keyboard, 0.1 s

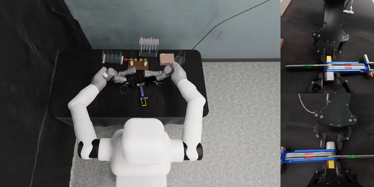R 50 1222 505, -71 69 -11, -14 1 99, 21. L -10 1218 498, 78 63 -3, 13 -20 -97, 32. Camera 1245, 1 94 33, 100 -1 0

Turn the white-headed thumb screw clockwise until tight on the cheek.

R> x21 L> s1 k4
